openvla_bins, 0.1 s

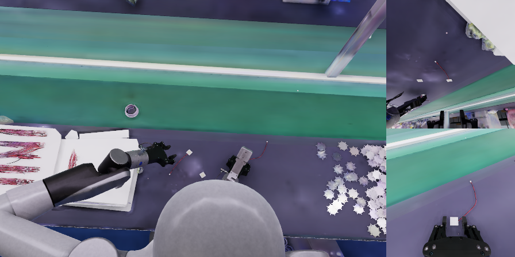R 192 124 1199, 41 -43 80, 86 48 -19, 33. L -85 86 1098, 59 -7 81, -54 -77 33, 33. Camera 1173, 1 -39 -92

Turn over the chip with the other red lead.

127 130 129 127 128 129 125 124 126 128 128 128 128 126
